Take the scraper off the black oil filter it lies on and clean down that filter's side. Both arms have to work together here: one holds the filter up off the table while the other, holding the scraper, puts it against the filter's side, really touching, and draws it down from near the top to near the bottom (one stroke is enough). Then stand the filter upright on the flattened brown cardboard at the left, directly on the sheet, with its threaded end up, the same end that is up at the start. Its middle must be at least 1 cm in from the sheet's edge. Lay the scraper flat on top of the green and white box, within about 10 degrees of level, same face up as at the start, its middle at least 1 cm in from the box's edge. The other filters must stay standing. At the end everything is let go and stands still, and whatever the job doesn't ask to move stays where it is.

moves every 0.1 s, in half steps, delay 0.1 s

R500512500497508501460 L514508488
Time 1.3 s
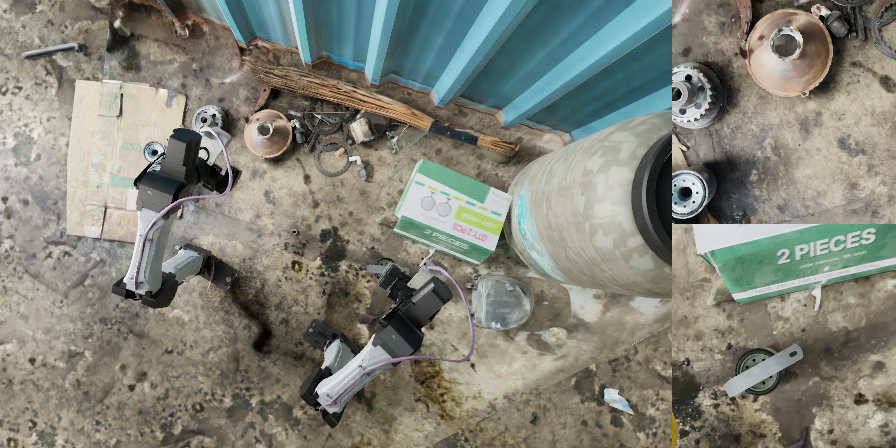C587 R545792233523590537585500447094 L430789304522588542585504447095

R499524502497516503460 L530514476500502500500
R501540503494528505468 L550522459498504499500
R500544506495536503489 L559520451503504499500
R504534508498534499494 L550512459
R506530506501538498500 L550514461505496497500
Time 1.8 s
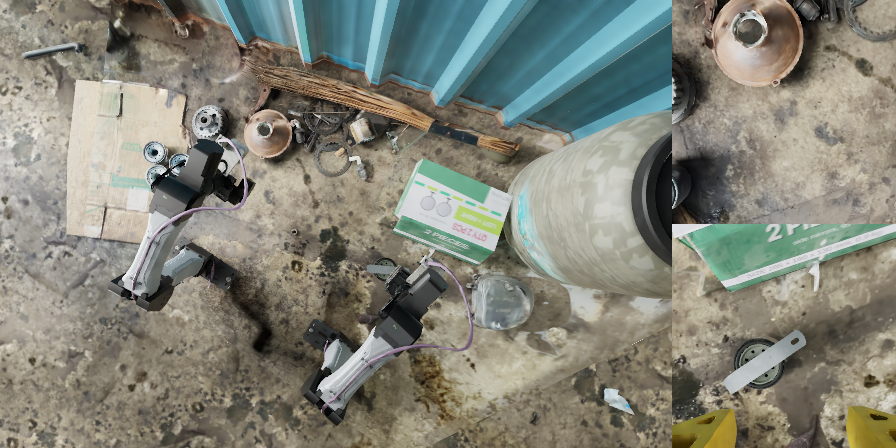C587 R544800232522593529578501438045 L439794297523590536581503442095

R509528505501540498500 L551514463505494497500
R506530506501540498500 L553516464505496497500
R506534506500540500500 L554518462505494497500
R508538507500542500500 L554518462506494495500
R508538507499540502500 L553516464506494495500
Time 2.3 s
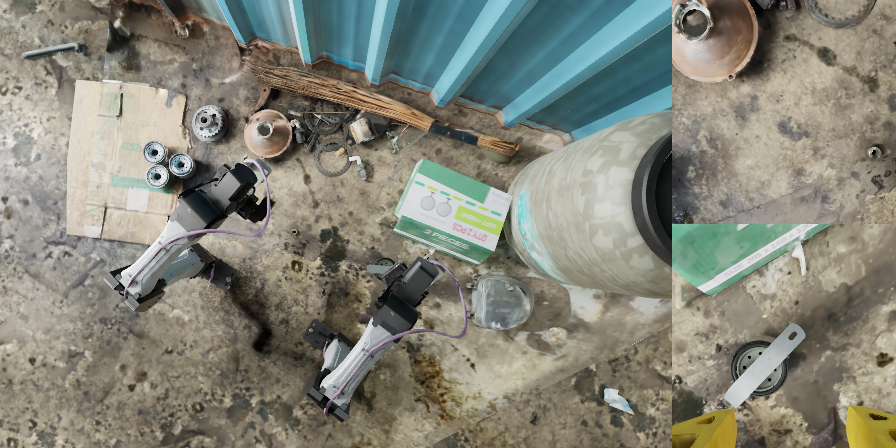C587 R543808233526595520563499422045 L450799287523591535579504439095

R508542509499540502500 L555518463504494495500
R508546509497542503500 L557518463504492495500
R506546508497540503500 L557522465503494497500
R506546508497540503500 L559528464503494499500
R506546508499540504500 L561530464502494501500
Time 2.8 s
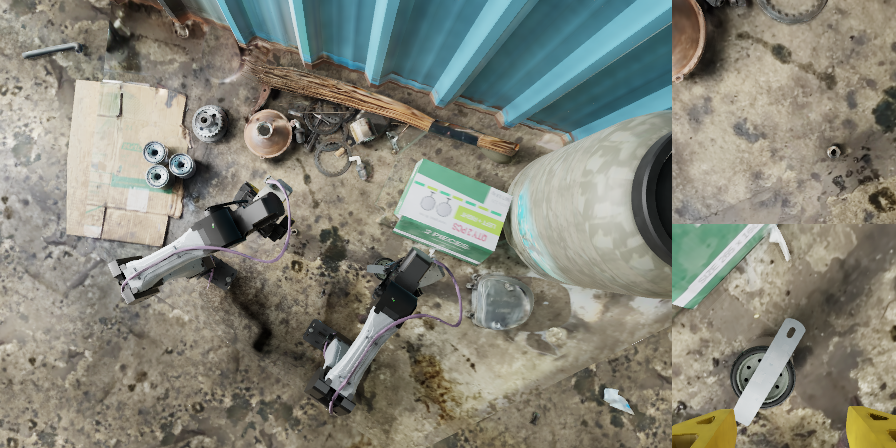C587 R543816233525596511544499410045 L462804276525591534577503436095

R506544506499538504500 L559528466503494499500
R505546506499540504500 L561528464503494499500
R504548508498540506500 L562528463503496499500
R502546507498538506500 L560528462
R502544507499536504500 L557524465503496499500
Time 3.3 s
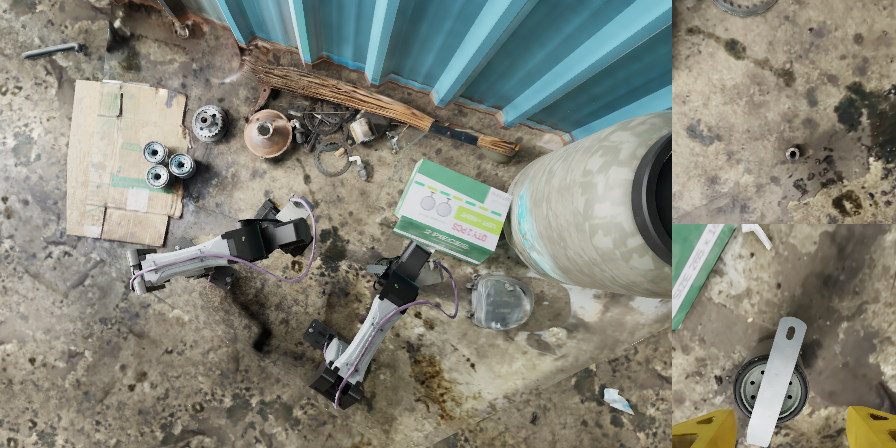C587 R543825234522597504522499402045 L474810267524592532575504434095

R501540504499532504500 L551516472503496497500
R501536504499528504500 L547510477504496495500
R501532504499524502500 L543502482504496493500
R499526502497520501500 L535496488504496493500
R499522502497516501500 L532494491504496493500
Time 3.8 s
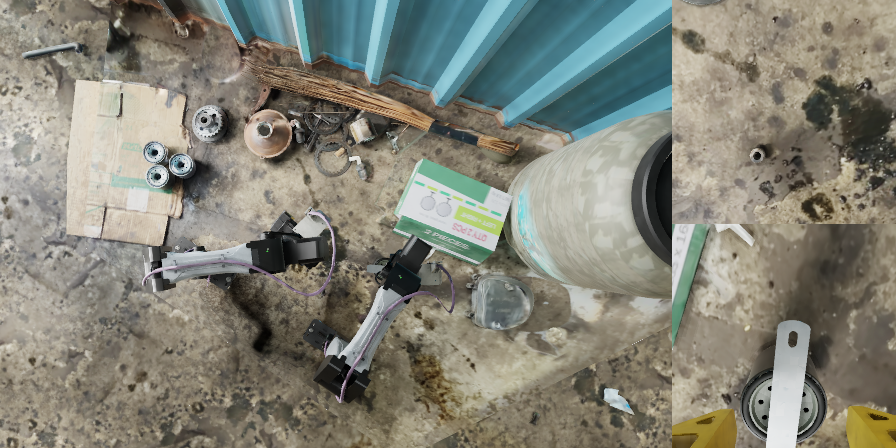C587 R544832235519598500504499400045 L482816260523592531575504434095

R499518502497514501500 L527494494504498495500
R498518499497512501500 L525494493504498495500
R496518499497510503500 L523494493
R497520497497510503500 L523494493
R496520499497508503500 L523494493
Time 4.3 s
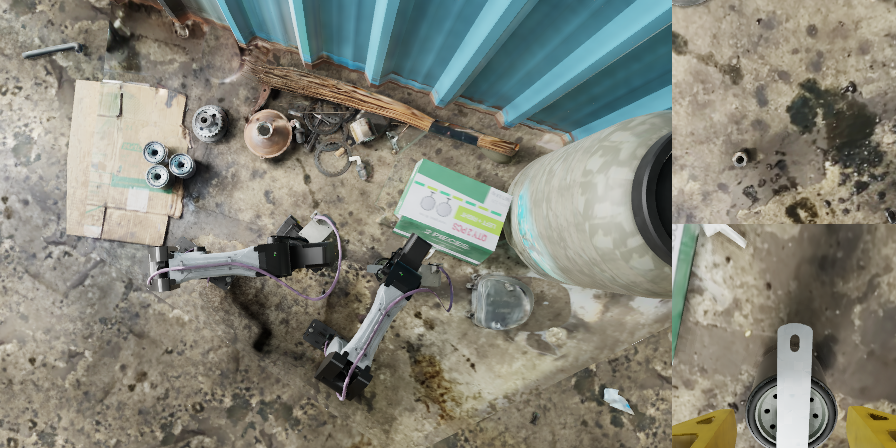C587 R544834236519598498496499400045 L485817258523592531575503434095

R496518499497508503500 L520494496
R496512499497504503500 L515492498
R496510499 L512490502
R495508496 L511488504
R495508496 L510490503
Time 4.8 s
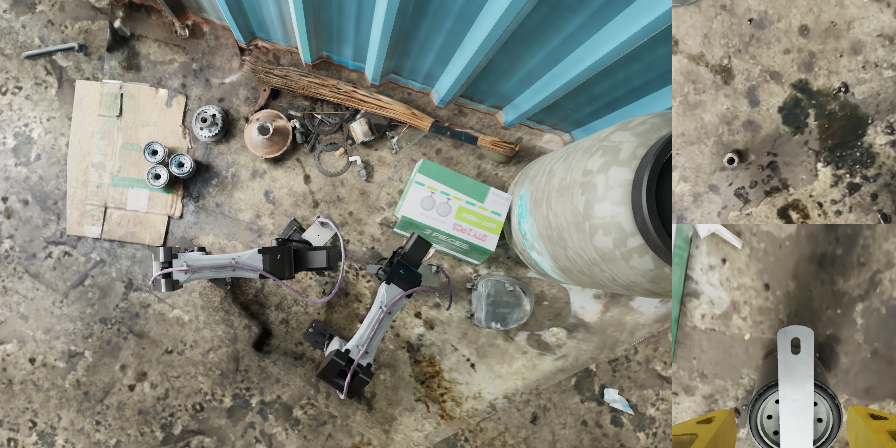C587 R544836236518598498493499400045 L487818256524592531575503434095

R495508496 L510490503
R495508496 L508492502
R496506499 L505496504
R496502499
hold
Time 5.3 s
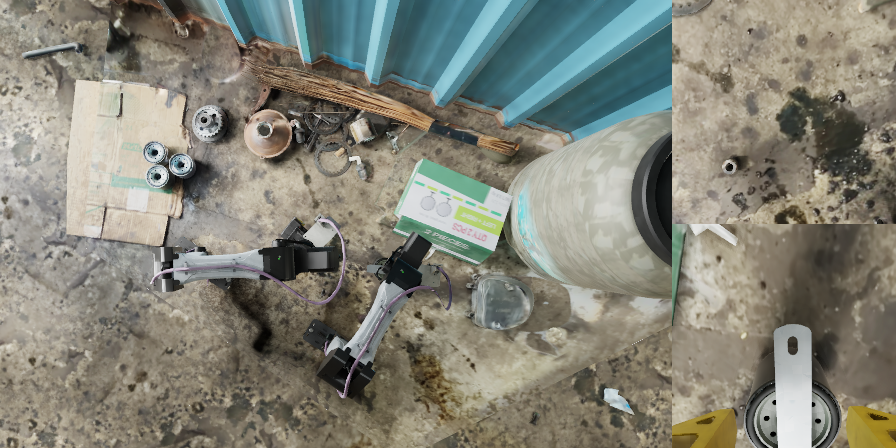C587 R544837235517598497492498400045 L488816257525591533576503435095

hold
hold
R503508499499500491500
R508516496497500482500
R518530495498500466500
R533532495500502452500
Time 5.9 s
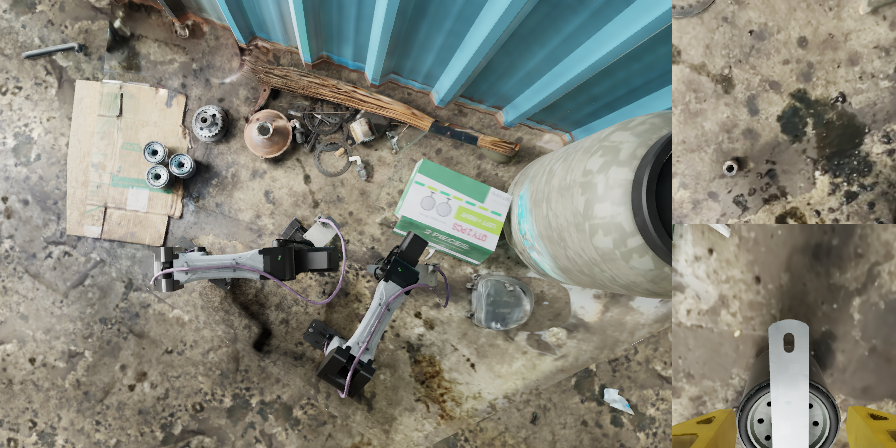C587 R542840235518598494493495400045 L488816257525591533576503435095

R539530502503502451500
R545520510506504454500
R544512514508504461500
R538502514509504469500
R530502511507504477500
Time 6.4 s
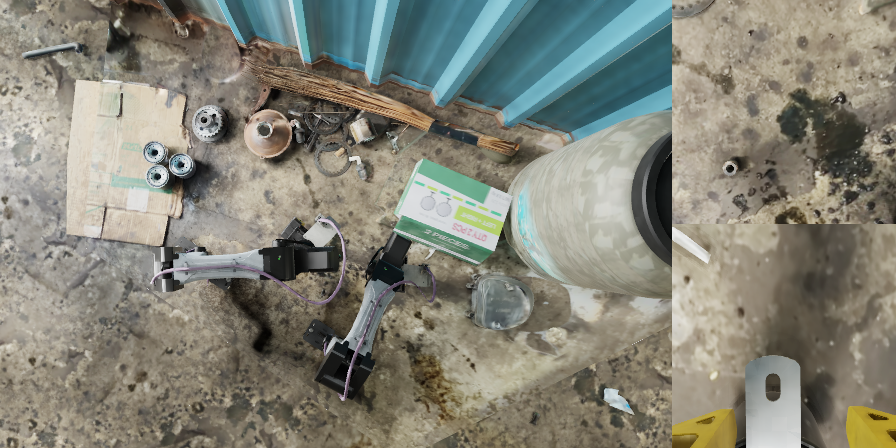C587 R545850233536593491494493400045 L488816257525591533576503435095

R526502510508502481500
R520506508505502485500
R517510505504502489500
R517508505504502489500
R515510505501502490500
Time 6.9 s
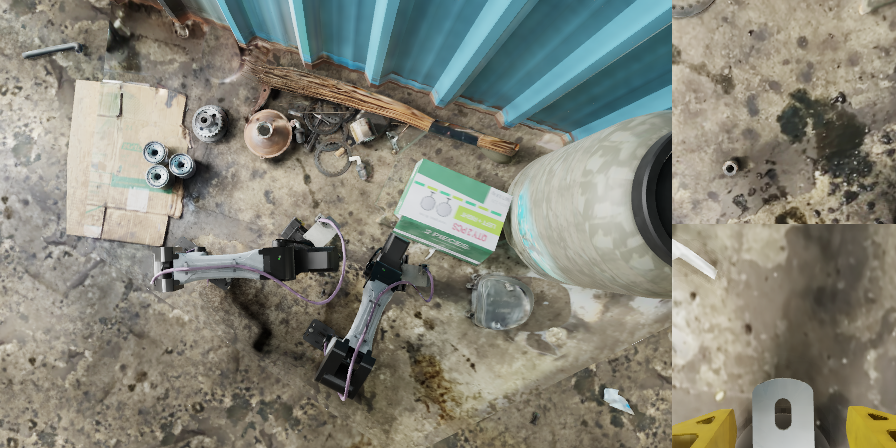C587 R546852234541591494493496400045 L488816257525591533576503435095

R514510502501502490500
R513504504501502490500
R514498502501502490500
R512496502500500492500
R513496500499502491500
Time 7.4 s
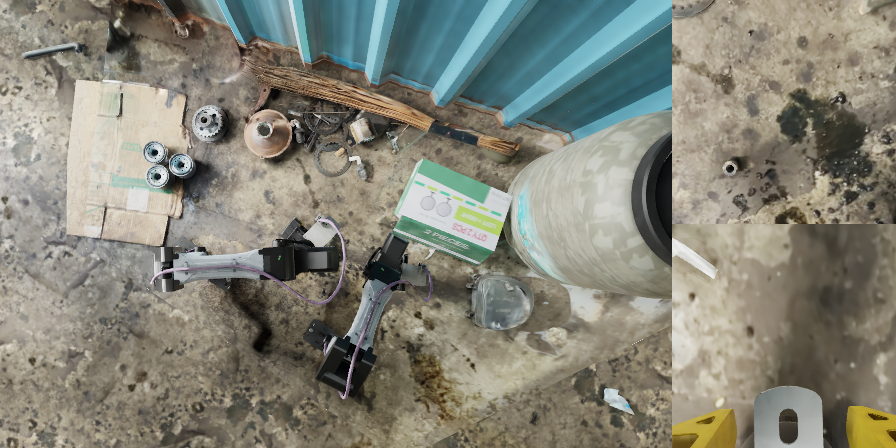C587 R547854234542591494492497400045 L488816257525591533576503435095

R513496500499500491500
R513494500498500493500
R511496499500500494500
R508496500
R504498499
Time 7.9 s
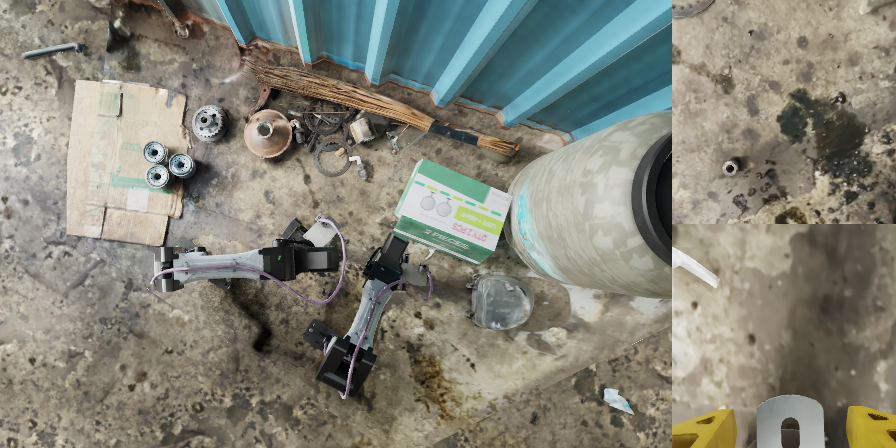C587 R548854234544589494492497400045 L488816257525591533576503435095

hold
hold
hold
hold
R500498500500500500460
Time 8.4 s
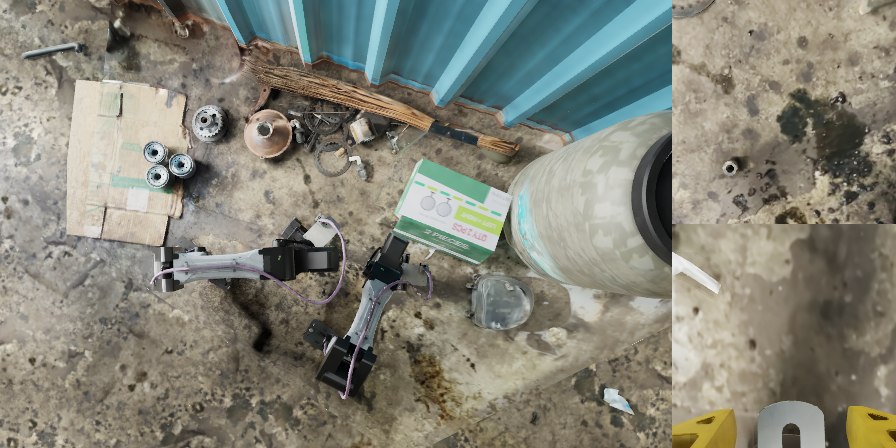C587 R548854234545589494492497400045 L488816257525591533576503435095

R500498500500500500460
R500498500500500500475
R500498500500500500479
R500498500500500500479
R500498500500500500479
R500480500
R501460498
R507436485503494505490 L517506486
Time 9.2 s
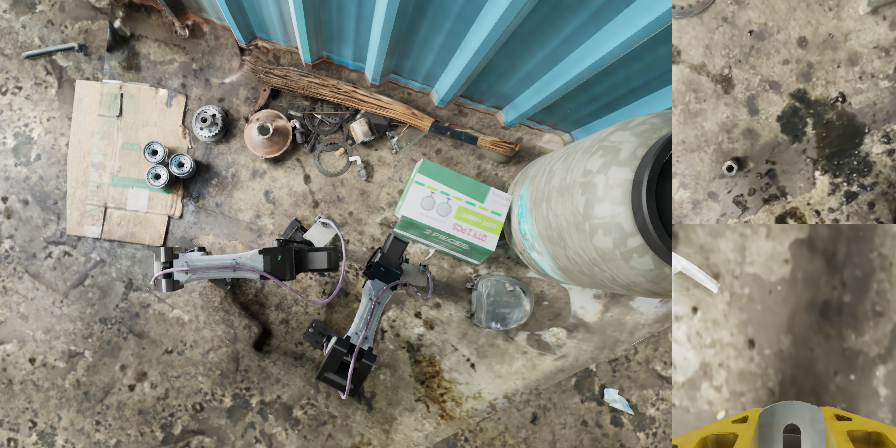C587 R548854234545589493492497400022 L488816257525591533576503435095

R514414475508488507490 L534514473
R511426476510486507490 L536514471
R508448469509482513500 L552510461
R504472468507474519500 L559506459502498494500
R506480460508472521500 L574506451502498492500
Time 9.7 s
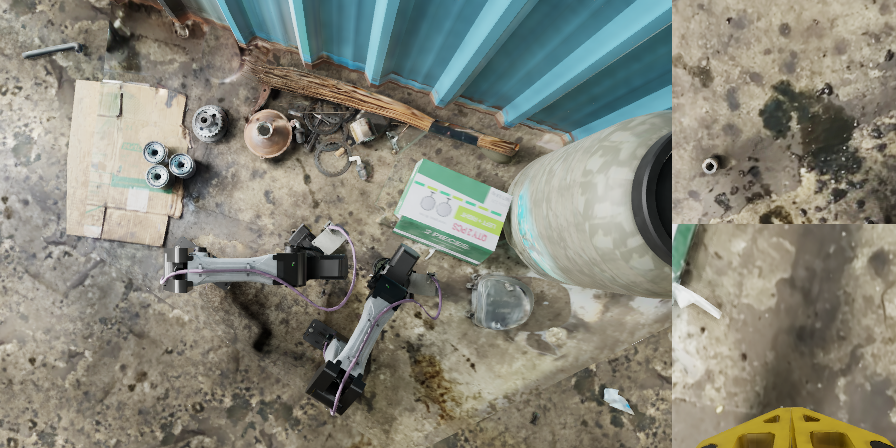C587 R551842228544590499497500400000 L493821252522592531575505433095

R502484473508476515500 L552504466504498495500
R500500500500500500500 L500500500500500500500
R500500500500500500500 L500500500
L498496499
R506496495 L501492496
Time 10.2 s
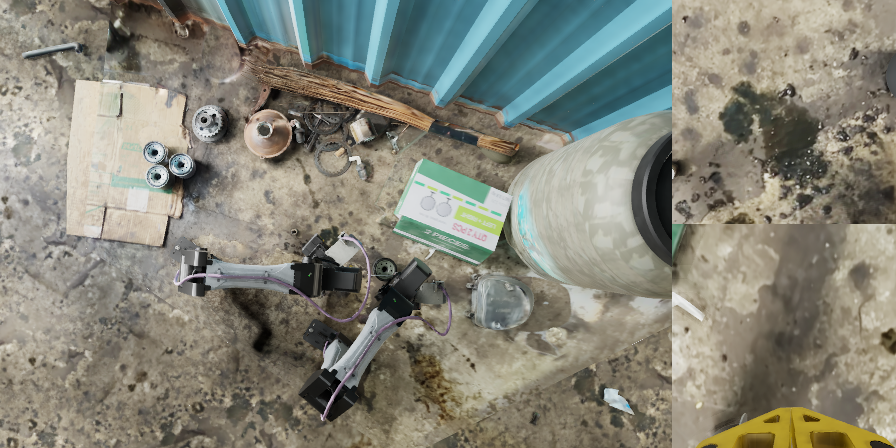C587 R553839224541591502502501400000 L500825246522593530574504433095

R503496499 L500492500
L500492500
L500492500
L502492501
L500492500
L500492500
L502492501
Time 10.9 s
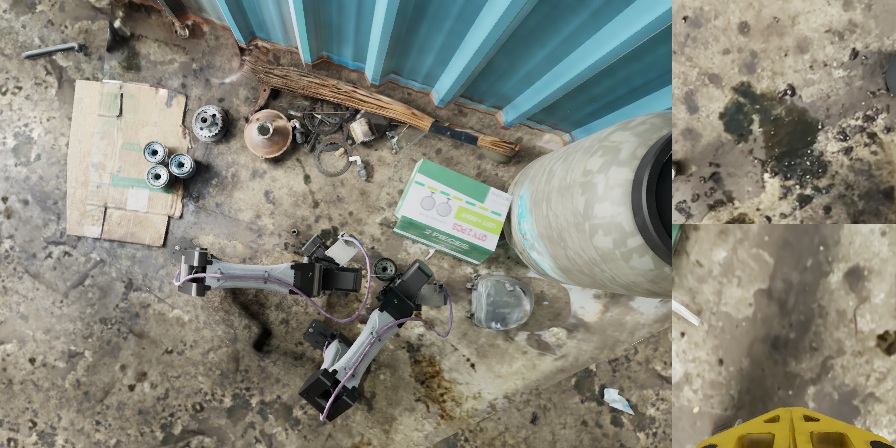C587 R554839223541591501501501400000 L500825246522593530574504433095

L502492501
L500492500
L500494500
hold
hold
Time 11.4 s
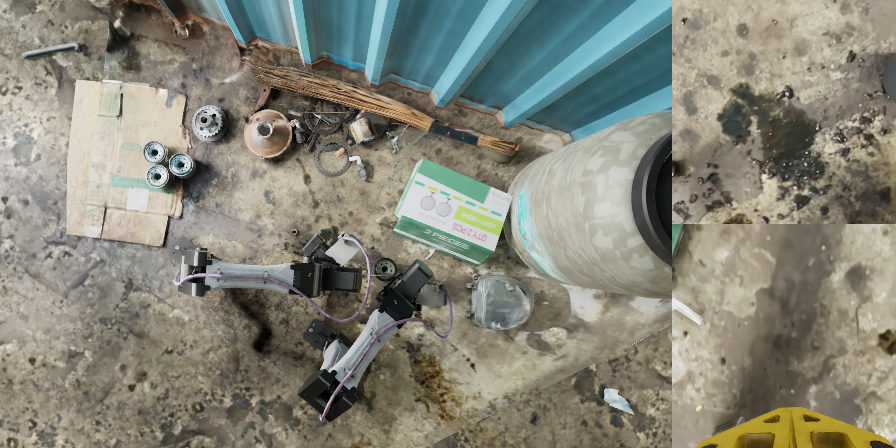C587 R554839223541591502501502400000 L501824246523593530574504433095

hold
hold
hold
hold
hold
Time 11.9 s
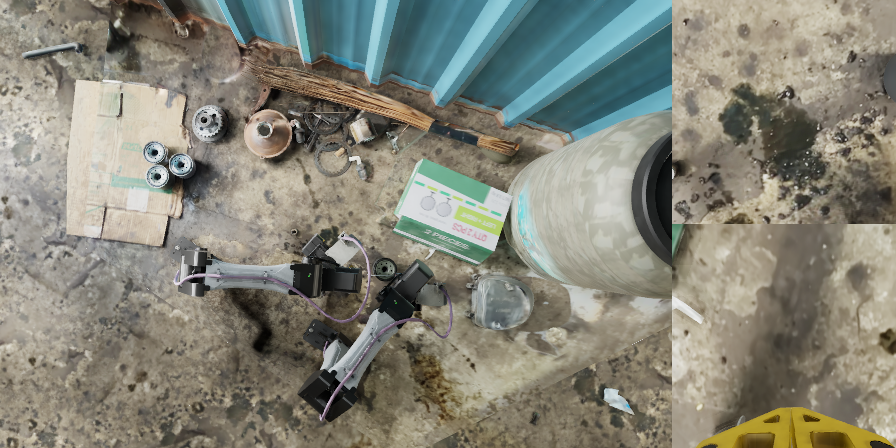C587 R554839223540591502501502400000 L500824246523592531574504433095

hold
R486500512499502502540 L490494505494504494500
R471502525498504506540 L480488511489508488500
R458504533498506508532 L469484518484512483500
R457506537495508509507 L469484518481512481500
R460508527493510508500 L478488516481514481500
R469508520493512508500 L489496507482514484500
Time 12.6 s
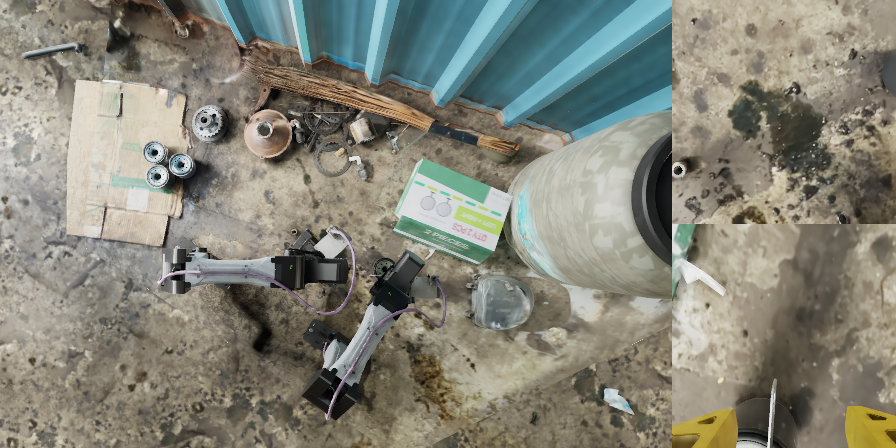C587 R548839229537593503502503400045 L495820249530592525572495431095

R478506510494512505500 L496504501486514490500
R483506507492510504500 L499506497488512492500
R483506507493508502500 L499506497490512493500
R482506509493506502500 L496504501490510493500
R482506509493506502500 L494502505490508491500
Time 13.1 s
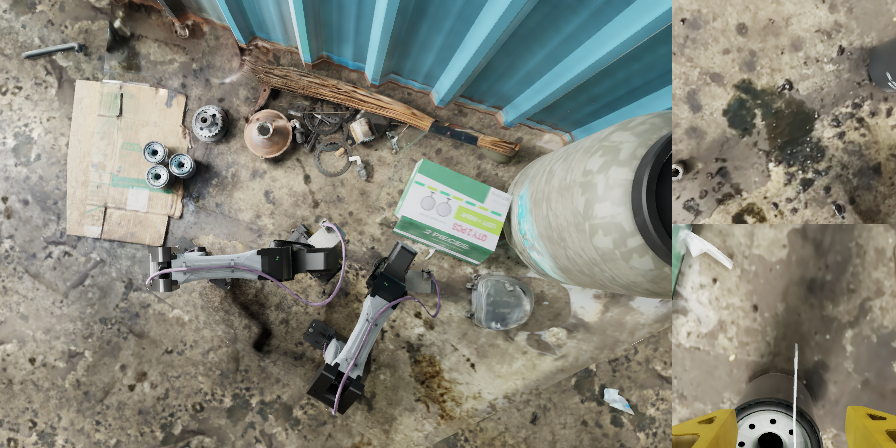C587 R544839232534594501498502400045 L492819250536592518569487428095

R485506508493506502500 L495500503490508491500
R487506509493506502500 L495502503490508491500
R490506505493504502500 L498504499492508493500
R493506502494504500500 L503508499494506494500
R496506499494502500500 L505508497493506496500
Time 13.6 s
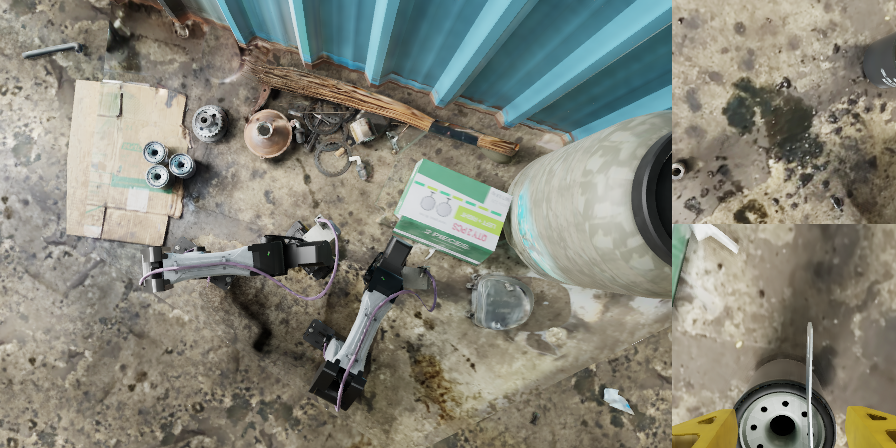C587 R541839234532595500496501400045 L490817251539591515567483428095

R496506499 L504510499495506496500
R496506499 L504508499495504496500
R496506499 L504508499497504497500
R498506499 L503506499
hold
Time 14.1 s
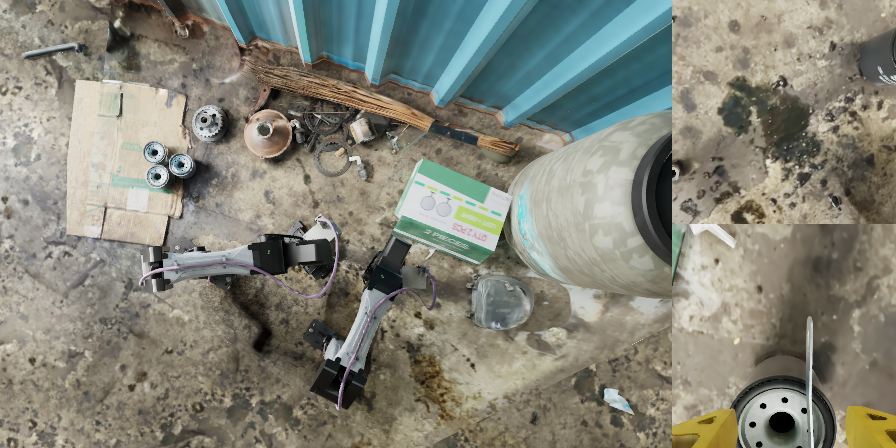C587 R541840234531595498496499400045 L491818251540591513566481427095

hold
hold
hold
hold
hold
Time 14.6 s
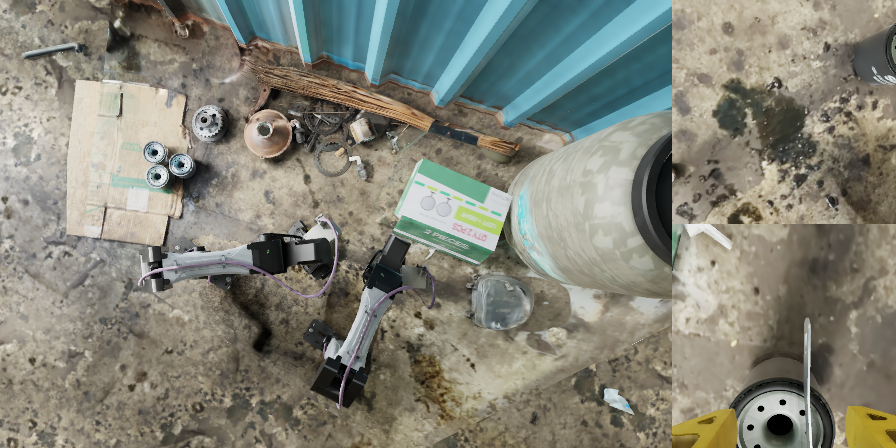C587 R541840234532595497495498400045 L491818251542590511564480426095

R504518501499500496500
R505532504500500492500
R506536502500500492500
R504540501500502492500
R507534504501502490500
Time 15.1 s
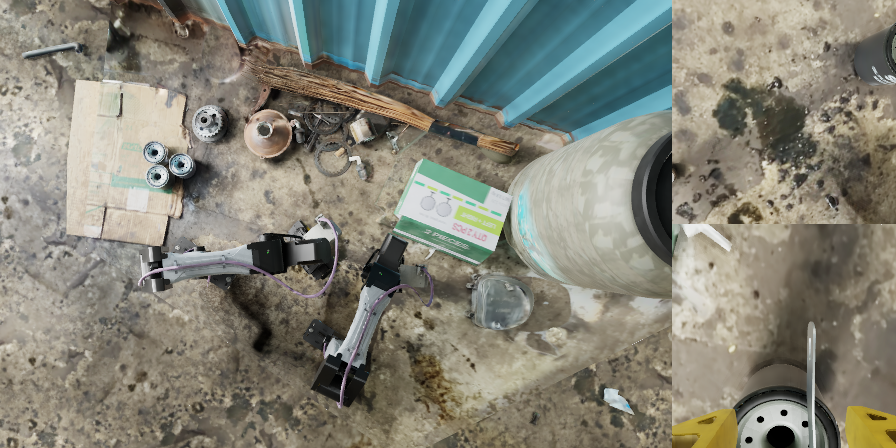C587 R541843234535594496495498400045 L491818251541590511564480426095

R507528504500502492500
R506520508502500494500
R505514512
R503512511
R501510511
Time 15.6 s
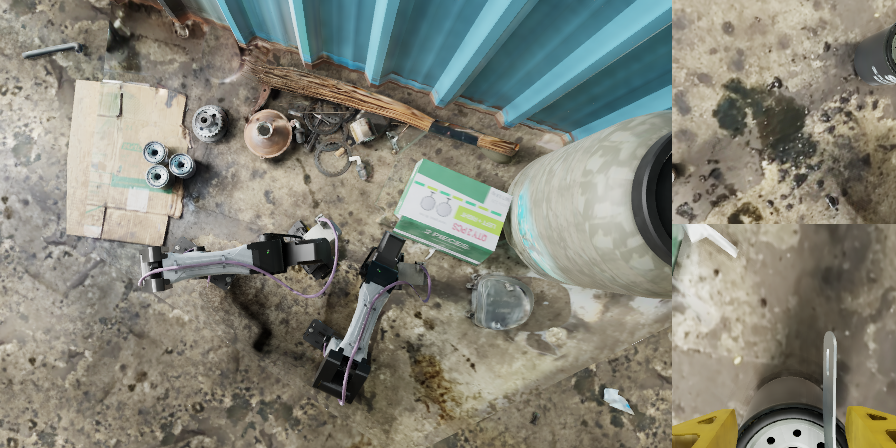C587 R542846236538592497495498400045 L491818251541590511564480426095

R502506513
R504502516
R504500520
R504498514
R503500509
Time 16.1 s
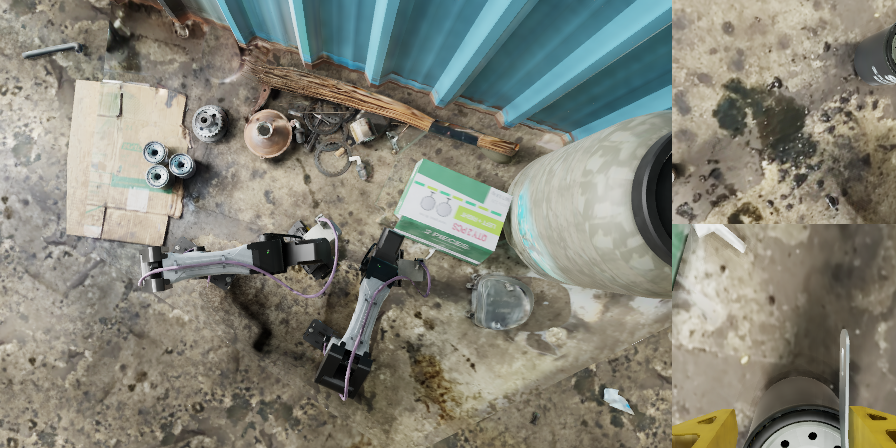C587 R542847238538592496496497400045 L491818251541590511564480426095

R503500505
R503500505
R503500505
R503500505
R503500505
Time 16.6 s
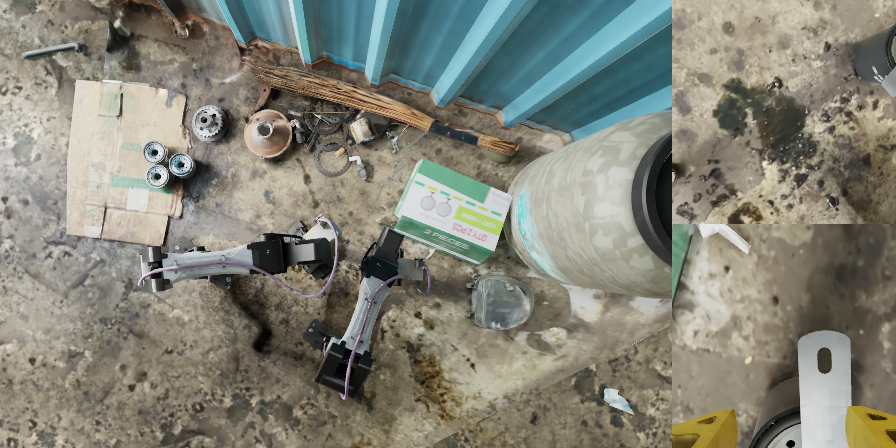C587 R542847238538592496495498400045 L491818251541590512565480426095

hold
hold
hold
hold
hold
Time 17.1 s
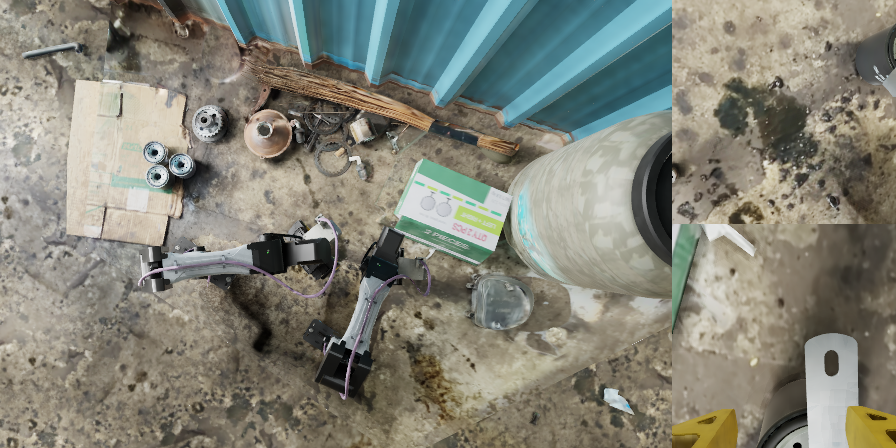C587 R543847239539592497495499400045 L491818251541590512565480426095

R509478499 L507500498500504500460
R518454497 L512502495499506502460
R528436492513494506500 L520502489501512503466
R533430483523488513500 L529504486501516504487
R525446472533482521500 L543502482503522505493
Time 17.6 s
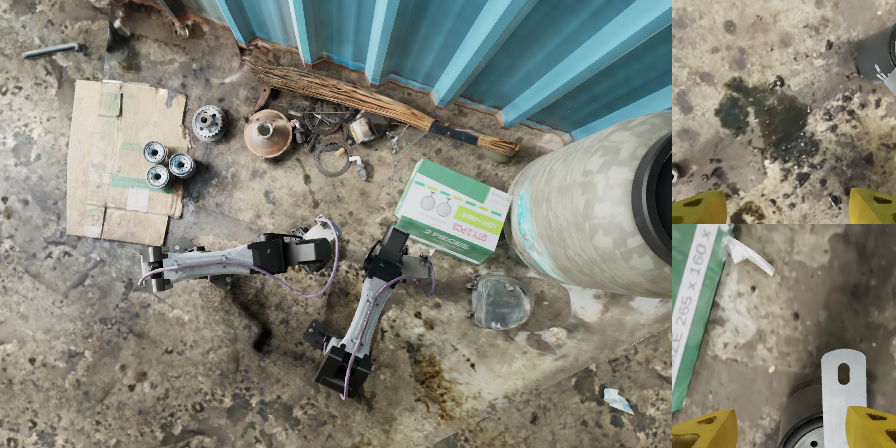C587 R546841240539592501495503400045 L491819251540591512564481426046

R512456483540474525500 L551500478503528505500
R501472496546468527500 L553500470503532505500
R496484501548466527500 L552500466502534507500
R494488505550466528500 L553502464502534507500
R495482509555468525500 L551504463504536508500
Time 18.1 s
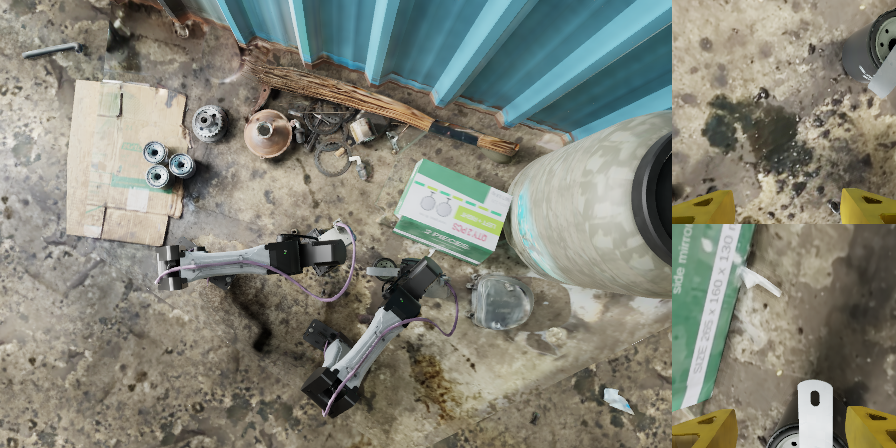C587 R552834234526593524498525403045 L499819249538592509555486418042

R496476513557470524500 L550506465504536508500
R494472513560470523500 L549506465504536508500
R494468513562472521500 L549506465504534508500
R494468513562474521500 L549508465504534508500
R494472513562476521500 L547508462504536508500
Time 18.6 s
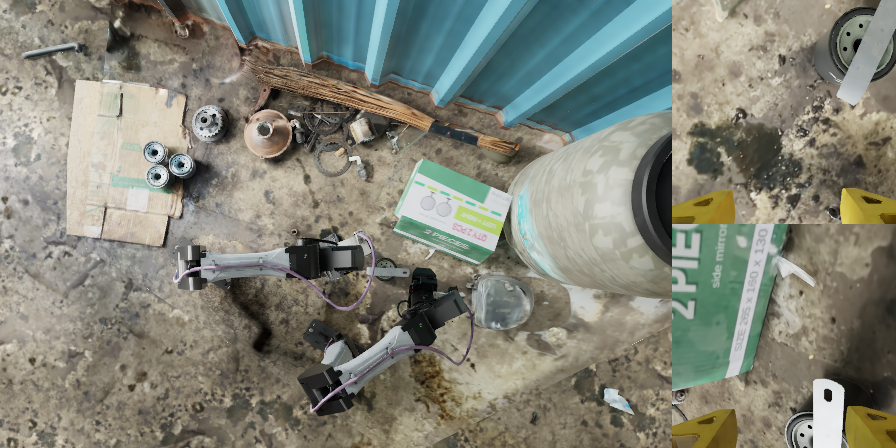C587 R556830232511585551499552414045 L507820245536593506540491409042

R494472513564478524500 L547510464504536508500
R495468511564480524500 L547512464504536508500
R495464509566482524500 L547512464504536508500
R496456507566486523500 L545512464504534508500
R500448506567490521500 L545514464506534508500
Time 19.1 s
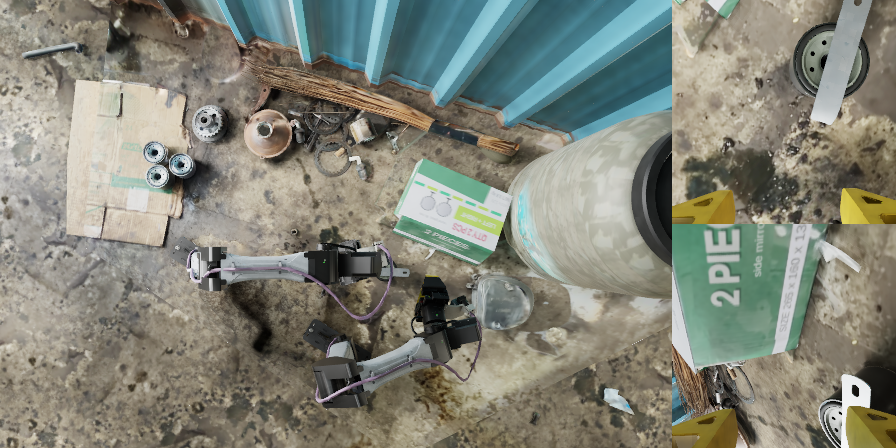C587 R558829231496567574491574433045 L516820241534594505524496403042

R503442505566492518500 L541514462506534508500
R503442505562494517500 L536516465504532508500
R501446504557496513500 L526516470501526509500
R501448504552500514500 L521516473501522509500
R502448501548502513500 L520516475502520507500
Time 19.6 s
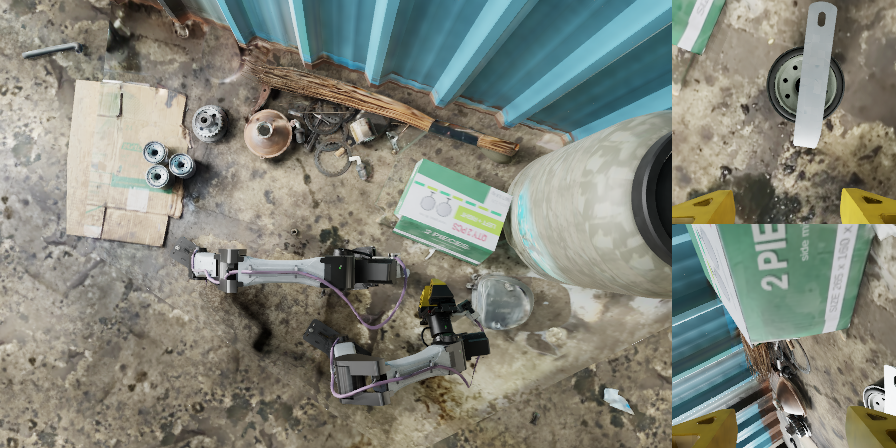C587 R560825230488543589480587455045 L523820237532595504509501400042

R507448498548504513500 L521516473500520506500
R507452498541506509500 L516518476500518506500
R507454498541506510500 L518518476500516506500
R508454496541508510500 L518518476500516506500
R508460496534508511500 L516516476499514504500
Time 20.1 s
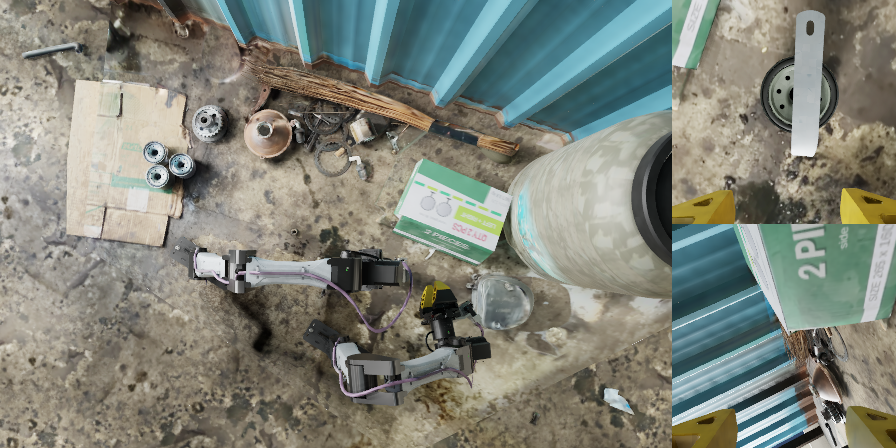C587 R562822229486527595474592470045 L526820236531595504502503400042

R505464497527508506500 L509518478499512504500
R503462499522508503500 L504518480499510504500
R504464499521508500500 L505518483497508503500
R504466499518508501500 L505518483497508503500
R504468499518508501500 L504518480497506503500
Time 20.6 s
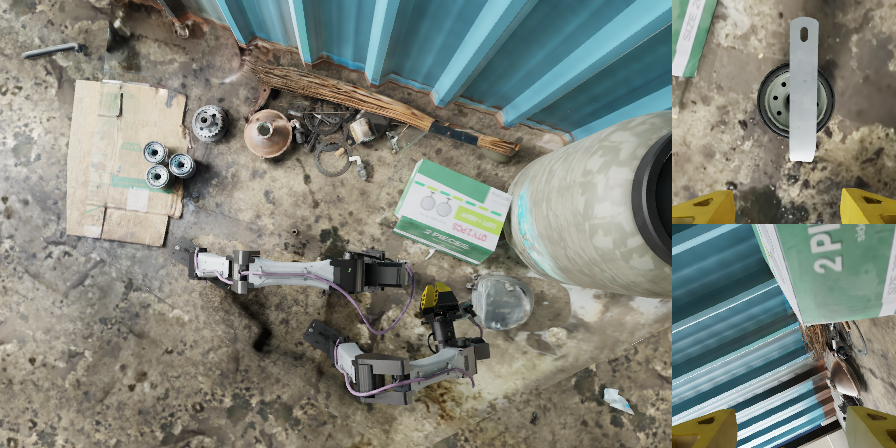C587 R562821229486521597471593476045 L526820236531595503499504400042

R504472499515506500500 L505518483497506503500
R503478499513504500500 L504516487497504503500
R500484500508502500500 L504512493
R500490500 L504504499
L504494501
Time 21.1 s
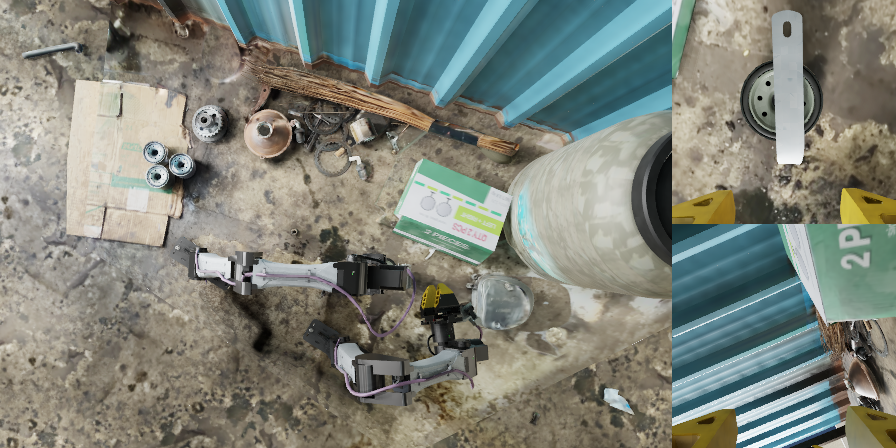C587 R562817229488514598470594483045 L527824233529596501496503400042

L503492503
L503492503
L501494503
R502504501 L501494503
R500504500 L501494503
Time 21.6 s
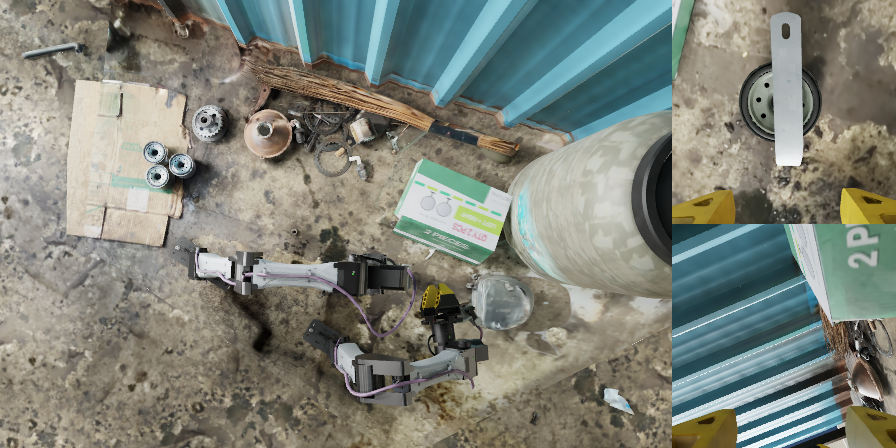C587 R562816229488513598470594484045 L527823233529596501496502400042

R500504500
R500504500
R500504500
R500504500 L497502503
R500504500
R500504500
R500504500
R500504500
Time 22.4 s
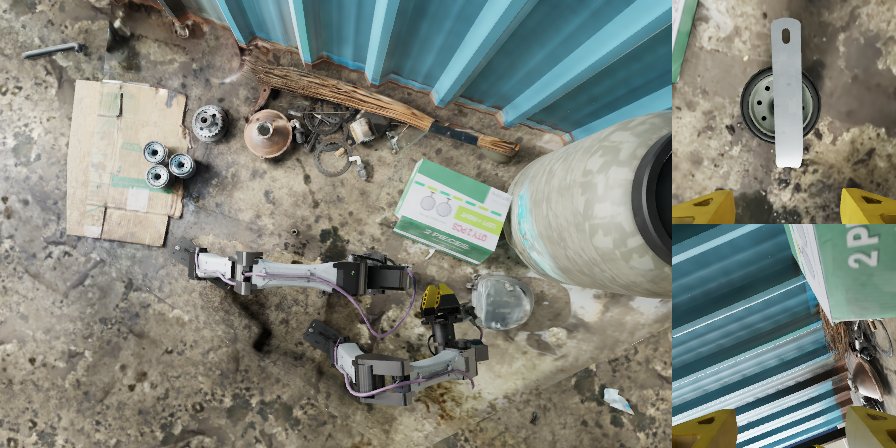C587 R562816229488513598470594484045 L527822233530595501496502400042

R500504500
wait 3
L504522499501500496500
L511540497500500492500
L524558497500500481500
L543544496498500466500
L551506497498500458500
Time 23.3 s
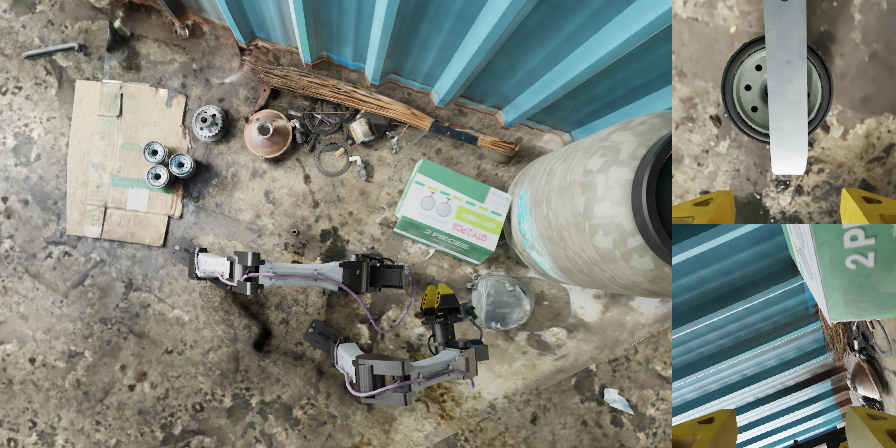C587 R562817229488513598470594484045 L524837233523597501496502400042

L560486495499498456500
L560480495498498458500
L547472496498500466500
L537478497500500473500
L533480495499500477500
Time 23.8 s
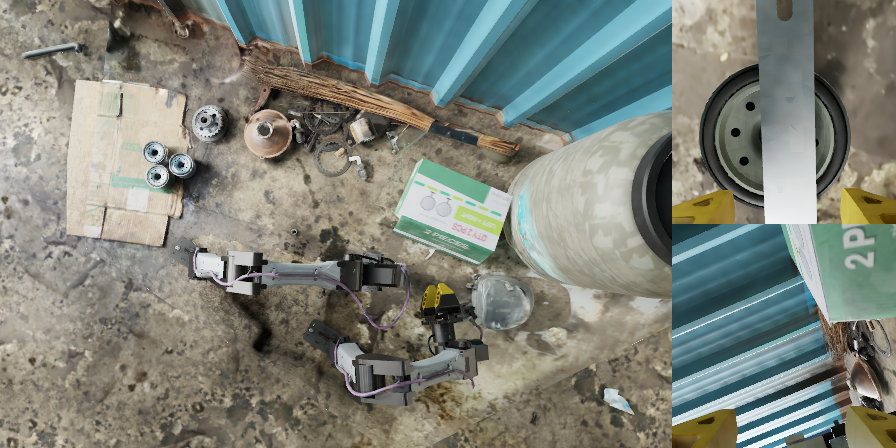C587 R562817229488513598470594483045 L529846233535594501496502400042

L526488498500498479500
L522490496499500483500
L520486496499500483500
L518484497500500485500
L513490498500498487500
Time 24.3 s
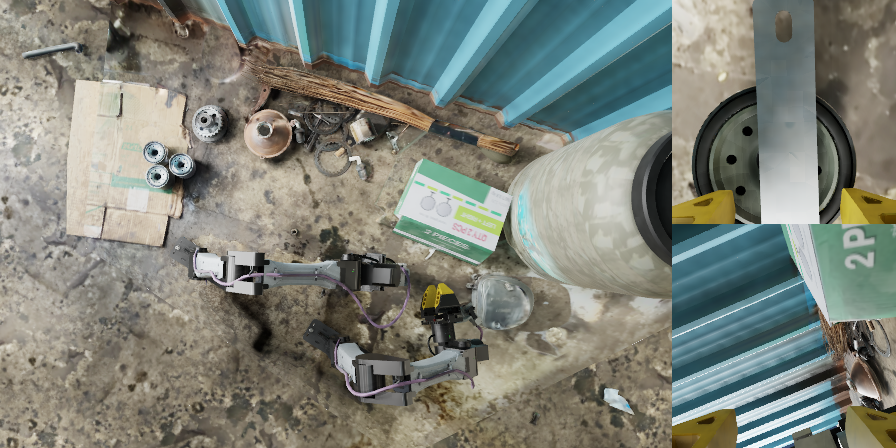C587 R562817229488513598470594483045 L531848233540592501496502400042

L511496497499498489500
L508502496500500492500
L507508498
L503508497
L501508496
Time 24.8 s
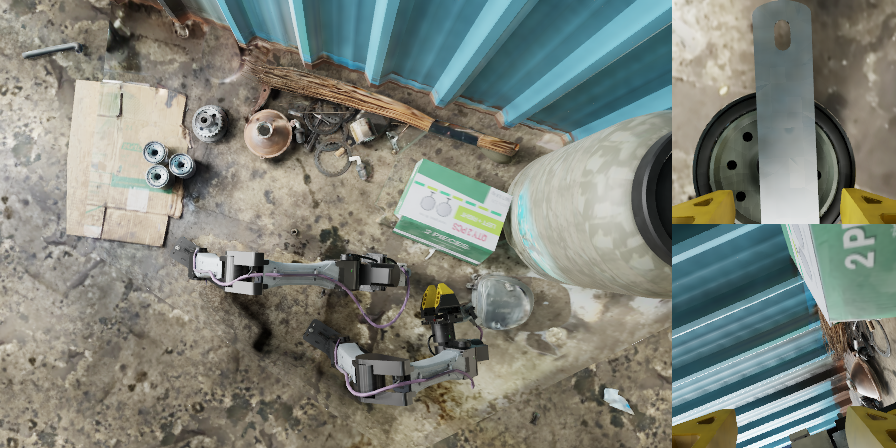C587 R562817229488513598470594483045 L533848233543590500496502400042

L499508497
L497508497
L497508497
L497508497
L497508497
